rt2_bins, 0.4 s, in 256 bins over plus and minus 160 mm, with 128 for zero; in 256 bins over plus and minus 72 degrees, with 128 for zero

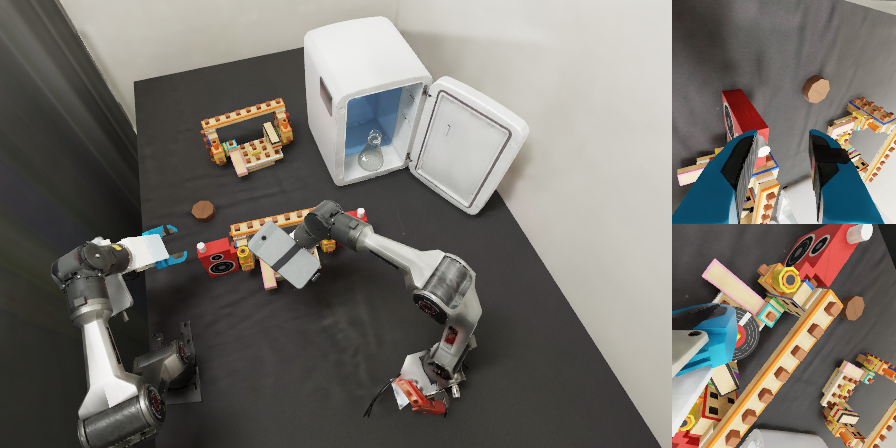R 254 70 88, 12 42 -90, 55 72 41, 0. L 261 311 190, 55 -10 -83, 79 38 48, 45. Camera -191 -45 1030, 51 -3 -86, -3 -100 1

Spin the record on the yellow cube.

0 126 126 115 125 130 129 255 128 128 128 128 128 128 167
